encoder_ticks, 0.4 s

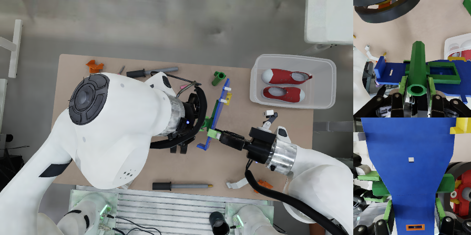R joints 40 -26 -20 -147 89 136 -37, 439 -101 264, 26 92 -30, 7 -33 -94, 59. L joints -44 1 7 -99 -30 117 -98, 464 -59 311, -1 -55 -84, 96 -23 14, 29. Camera 448 11 819, 5 0 -100, 8 -100 0
2505,1756,1821,371,3058,3600,1629,59,1550,2064,2131,916,1710,3383,931,29

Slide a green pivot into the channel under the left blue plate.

2505,1756,1820,371,3059,3600,1629,18,1556,2091,2134,954,1706,3367,935,0
